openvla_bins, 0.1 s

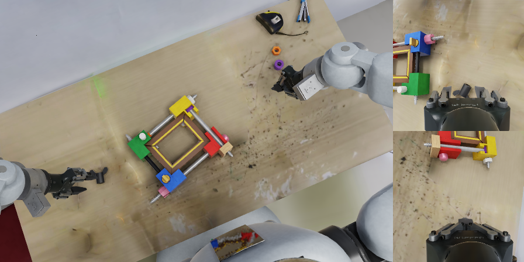R 224 -124 1155, -36 6 93, -55 -82 -17, 0. L -309 152 1144, 44 12 89, -68 69 24, 50. Camera 1239, 0 -22 -98

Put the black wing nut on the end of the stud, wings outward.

128 128 128 128 128 128 0 129 127 131 132 125 140 125
